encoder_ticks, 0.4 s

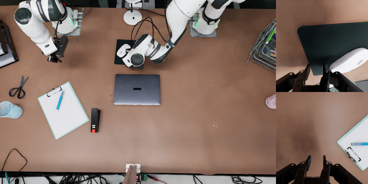R joints 10 -20 3 -161 1 140 -66, 350 -447 154, -1 0 -100, 98 -19 -1, 37. L joints -36 44 -21 -103 -23 121 -33, 204 8 17, -64 -4 -77, -7 -99 11, 37. Camera 858 28 1039, -31 0 -95, -1 100 0
2164,1815,2082,217,2054,3644,1292,37,1644,2543,1811,872,1792,3419,1673,37

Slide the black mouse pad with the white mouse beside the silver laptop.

2164,1815,2082,217,2054,3644,1292,38,1634,2556,1813,894,1808,3406,1679,37
